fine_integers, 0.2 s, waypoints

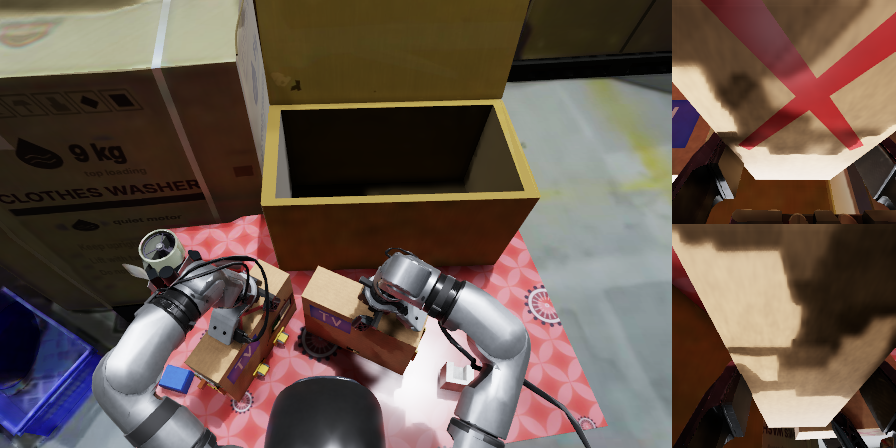R 297 -50 163, 8 25 -96, -90 42 3, 72. L 326 154 158, 33 -17 -93, 46 89 0, 72. Camera 3 0 899, 55 1 -83, 0 -100 0
29727,-5003,16297,-15609,24687,2533,7205,32624,15391,15794,6639,26887,-1229,7197

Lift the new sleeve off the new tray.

29879,-5112,17610,-15718,24634,2351,3106,32651,15393,15810,6637,26876,-1220,3109
